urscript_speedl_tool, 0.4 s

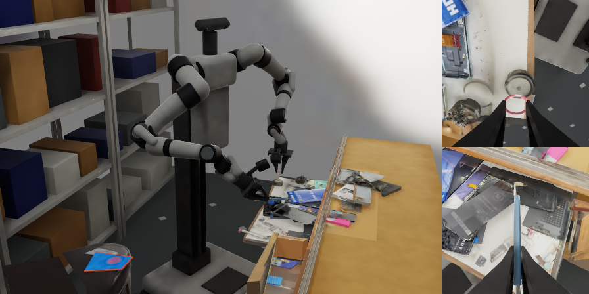R 157 731 1478, 77 64 7, 10 -1 -99, 7. L 256 792 1867, 0 100 -1, -95 0 31, 21. Base. Camera 862, 0 34 94, 100 0 0

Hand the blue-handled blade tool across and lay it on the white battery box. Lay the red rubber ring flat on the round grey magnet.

speedl(in_tool([0.009, 0.002, -0.001, 0.01, 0.00, -0.03]), a=5) # right
rq_move(255) # right
speedl(in_tool([-0.003, -0.004, 0.003, 0.02, -0.01, 0.00]), a=5) # left
rq_move(198) # left
set_base([0.000, 0.000, 0.000])
